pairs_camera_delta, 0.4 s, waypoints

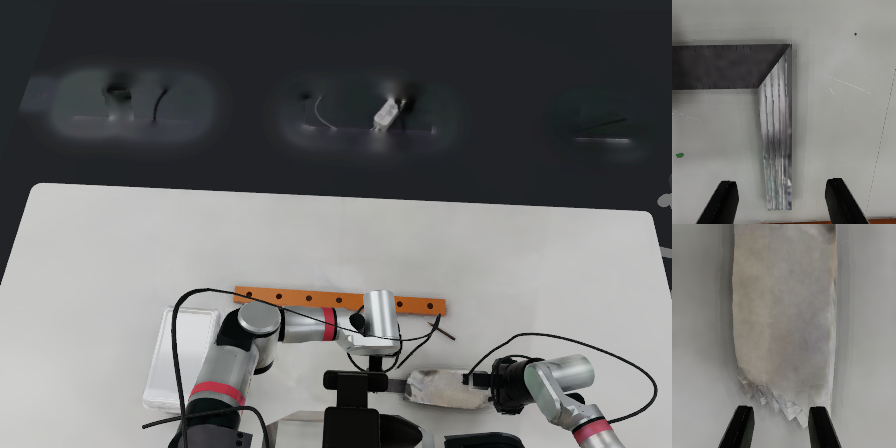R 378 393 1235, -24 39 89, 9 -90 42, 36. L 95 304 1282, 1 42 91, -100 -7 4, 59. Camera 1352, -1 -42 -91

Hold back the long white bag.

R: position x=+0 y=+0 z=+0 grip=-2 | L: position x=+5 y=+3 z=+2 rotation rx=+0.0 ry=+0.1 rz=+0.3 grip=+1
